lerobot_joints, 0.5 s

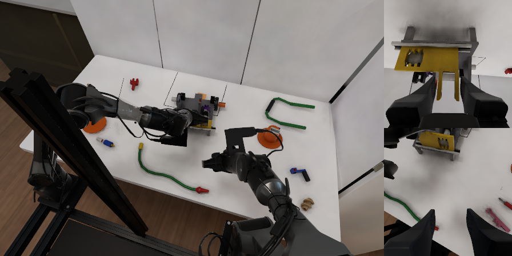R joints 26 57 -21 10 24 -6, 197 -191 141, 45 31 -84, 43 -90 -10, 49. L joints -61 120 -81 59 51 74, 348 -27 118, 70 7 -71, -12 99 -3, 39. Camera -159 -195 799, 55 16 -82, 29 -96 0
{"right_j1.pos": 25.9, "right_j2.pos": 56.6, "right_j3.pos": -20.9, "right_j4.pos": 10.0, "right_j5.pos": 24.5, "right_j6.pos": -6.1, "right_grip.pos": 49, "left_j1.pos": -61.2, "left_j2.pos": 120.1, "left_j3.pos": -81.2, "left_j4.pos": 59.2, "left_j5.pos": 51.5, "left_j6.pos": 74.2, "left_grip.pos": 39}

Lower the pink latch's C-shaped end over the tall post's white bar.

{"right_j1.pos": 0.2, "right_j2.pos": 68.6, "right_j3.pos": -25.5, "right_j4.pos": 23.4, "right_j5.pos": 37.3, "right_j6.pos": -56.6, "right_grip.pos": 42, "left_j1.pos": -66.2, "left_j2.pos": 114.8, "left_j3.pos": -79.9, "left_j4.pos": 55.4, "left_j5.pos": 57.9, "left_j6.pos": 73.1, "left_grip.pos": 38}
